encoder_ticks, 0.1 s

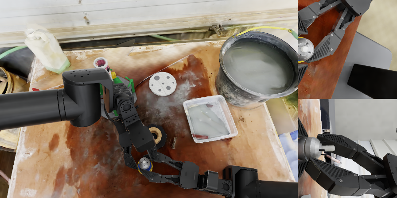R joints -29 -59 98 -102 -26 -48 -4, 244 3 82, 31 95 2, 95 -31 0, 35. L joints -94 34 -107 -110 26 2 -72, 251 6 113, -44 -20 -87, -40 92 -1, 48. Camera 155 -5 761, 44 -3 -90, -7 -100 0
1721,1379,3164,887,1751,1496,2005,35,981,2436,829,793,2338,2075,1230,48

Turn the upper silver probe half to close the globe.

1721,1379,3164,887,1751,1496,2005,0,972,2474,828,731,2371,2172,1285,48
